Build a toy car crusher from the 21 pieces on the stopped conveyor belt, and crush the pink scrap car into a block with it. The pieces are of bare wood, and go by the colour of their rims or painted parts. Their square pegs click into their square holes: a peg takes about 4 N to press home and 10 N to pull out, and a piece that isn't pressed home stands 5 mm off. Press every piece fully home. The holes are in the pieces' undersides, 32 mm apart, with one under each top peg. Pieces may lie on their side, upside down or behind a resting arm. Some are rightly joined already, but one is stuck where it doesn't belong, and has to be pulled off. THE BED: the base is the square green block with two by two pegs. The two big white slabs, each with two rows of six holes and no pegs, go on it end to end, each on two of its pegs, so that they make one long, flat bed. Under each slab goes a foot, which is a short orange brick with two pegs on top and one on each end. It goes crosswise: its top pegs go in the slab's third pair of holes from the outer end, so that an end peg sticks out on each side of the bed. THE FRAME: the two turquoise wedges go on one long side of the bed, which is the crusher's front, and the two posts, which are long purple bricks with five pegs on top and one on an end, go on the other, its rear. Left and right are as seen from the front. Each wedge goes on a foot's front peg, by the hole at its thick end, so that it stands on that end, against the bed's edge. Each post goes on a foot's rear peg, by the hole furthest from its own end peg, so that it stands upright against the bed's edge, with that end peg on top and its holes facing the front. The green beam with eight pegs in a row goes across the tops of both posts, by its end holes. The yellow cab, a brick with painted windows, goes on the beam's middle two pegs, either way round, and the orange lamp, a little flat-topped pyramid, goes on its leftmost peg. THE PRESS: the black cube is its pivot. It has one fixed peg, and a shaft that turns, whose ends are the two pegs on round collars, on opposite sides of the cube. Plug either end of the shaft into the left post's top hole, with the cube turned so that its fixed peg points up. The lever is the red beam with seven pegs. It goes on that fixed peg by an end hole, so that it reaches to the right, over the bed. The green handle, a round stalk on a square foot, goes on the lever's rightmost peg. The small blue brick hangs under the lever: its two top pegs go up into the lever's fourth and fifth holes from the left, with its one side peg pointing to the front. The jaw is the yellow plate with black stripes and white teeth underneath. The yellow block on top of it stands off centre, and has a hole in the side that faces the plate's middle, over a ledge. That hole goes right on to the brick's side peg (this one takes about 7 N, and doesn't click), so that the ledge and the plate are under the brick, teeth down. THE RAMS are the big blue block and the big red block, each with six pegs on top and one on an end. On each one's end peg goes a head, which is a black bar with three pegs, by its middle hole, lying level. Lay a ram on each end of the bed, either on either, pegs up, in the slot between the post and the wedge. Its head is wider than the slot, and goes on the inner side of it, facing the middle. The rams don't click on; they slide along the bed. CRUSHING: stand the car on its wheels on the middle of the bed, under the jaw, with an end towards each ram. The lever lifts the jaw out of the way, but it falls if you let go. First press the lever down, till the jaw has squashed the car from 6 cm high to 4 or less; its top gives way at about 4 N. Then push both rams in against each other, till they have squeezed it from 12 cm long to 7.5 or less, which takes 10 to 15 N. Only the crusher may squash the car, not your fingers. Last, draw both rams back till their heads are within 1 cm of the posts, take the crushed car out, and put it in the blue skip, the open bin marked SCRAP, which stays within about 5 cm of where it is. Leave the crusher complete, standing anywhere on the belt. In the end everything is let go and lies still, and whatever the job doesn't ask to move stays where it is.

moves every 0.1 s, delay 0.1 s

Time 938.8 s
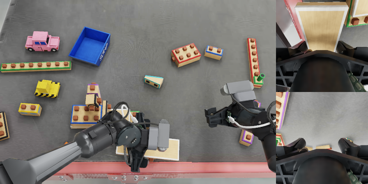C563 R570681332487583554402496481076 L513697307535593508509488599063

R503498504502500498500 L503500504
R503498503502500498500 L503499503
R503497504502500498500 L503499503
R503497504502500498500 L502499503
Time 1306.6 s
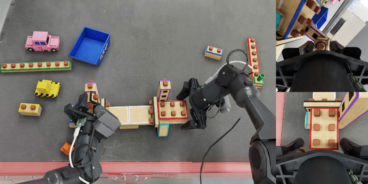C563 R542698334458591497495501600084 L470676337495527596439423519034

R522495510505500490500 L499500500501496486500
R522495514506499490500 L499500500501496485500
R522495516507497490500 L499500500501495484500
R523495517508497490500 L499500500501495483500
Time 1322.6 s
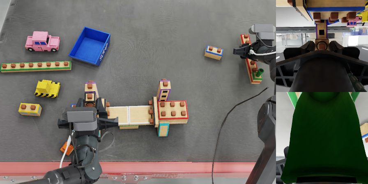C563 R609698406499572569400501497031 L469676337495526596400498495031

R463472492497486493490
R466475492498487494490
R465475491498487494490
R464475490499487494490
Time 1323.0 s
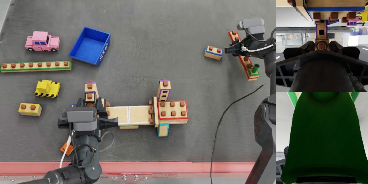C563 R599693404493575566401506484031 L469676337495526596400498495031

R466477490499488494490
R465478489499487494490
R464479488499487494490
R466481488499487494490
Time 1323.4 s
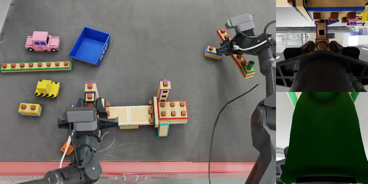C563 R586686401487576563406511468031 L469676337495526596400498495031

R464481487499487494490
R463482485498486494490
R463483485498487495490
R463484484499486495490
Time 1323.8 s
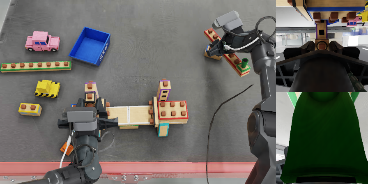C563 R575681397483578560411514456031 L469676337495526596400498495031

R462485484499486495490
R462486483499485495490
R461487482499485495490
R461488481499485495490
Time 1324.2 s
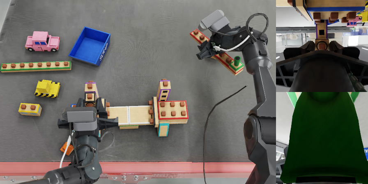C563 R562676392477579556420518442031 L469676337495526596400498495031

R461490481499485496490
R461490480499485496490
R462490479499485496490
R462491479499485497490
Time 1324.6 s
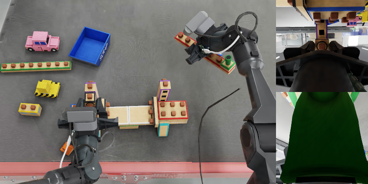C563 R547671385470580551433521429031 L469676337495526596400498495031

R463491478500485497490
R463491476500485498490
R463491476500485498490
R463491475500485499490
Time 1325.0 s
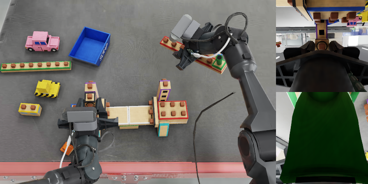C563 R537667379465581548445523420031 L469676337495526596400498495031

R462491474500486500490
R463492474499486501490
R462491474500486503490
R462490474500486504490
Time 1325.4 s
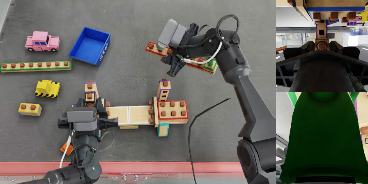C563 R525662371459580543458525413031 L469676337495526596400498495031

R462490474500487505490
R461491474500487506490
R460493473499487507490
R461495474498487507490
